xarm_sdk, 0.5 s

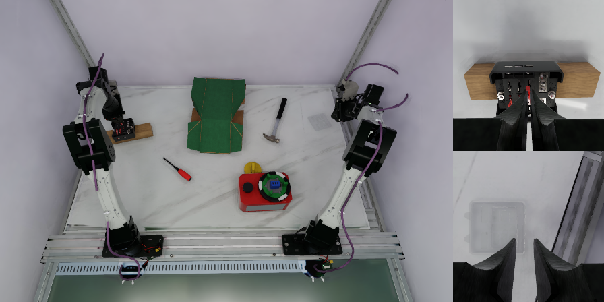R 537 -494 66, 73 24 -64, 30 -95 -1, 22. L 488 422 94, 37 7 -93, 25 -97 3, 4. Camera -184 -6 960, 51 -1 -86, -1 -100 0
right.set_servo_cartesian([537.2, -494.2, 65.7, -179.1, -50.5, 17.0])
right.set_gripper_position(227)
left.set_servo_cartesian([488.1, 422.5, 94.5, 178.0, -22.1, 15.4])
left.set_gripper_position(38)

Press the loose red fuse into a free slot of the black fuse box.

right.set_servo_cartesian([537.2, -494.2, 65.7, -178.9, -50.5, 16.9])
right.set_gripper_position(222)
left.set_servo_cartesian([487.9, 422.2, 88.8, 177.8, -22.1, 15.4])
left.set_gripper_position(0)
